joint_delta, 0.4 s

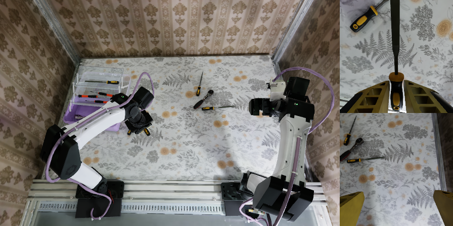R joints -22 66 66 -57 -11 -17, 281 -370 226, 57 -1 -82, 0 -100 1, 93. L joints -39 90 68 -59 2 -70, 243 120 113, 10 -11 -99, 55 -82 15, 16. Camera -150 -38 954, 48 5 -87, 2 -100 -5

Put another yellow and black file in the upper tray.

R500500500500500500501 L655513660423530511484
